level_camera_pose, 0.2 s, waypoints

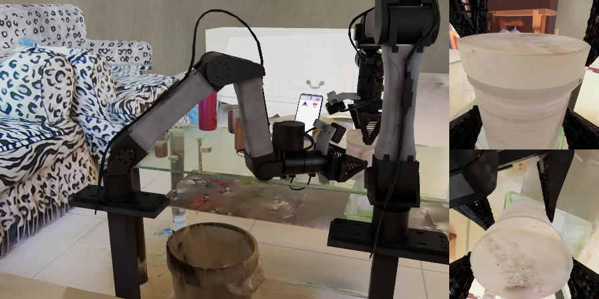R 341 302 1008, -1 100 1, 7 -1 100, 85. L 321 365 1004, 97 3 23, 23 0 -97, 78. Camera 412, 0 32 95, 100 0 0
R585575502499600501507499600085 L580591501597503523523500403078

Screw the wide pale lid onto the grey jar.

R585579501498600496544505589045 L580592501597504523523500403037
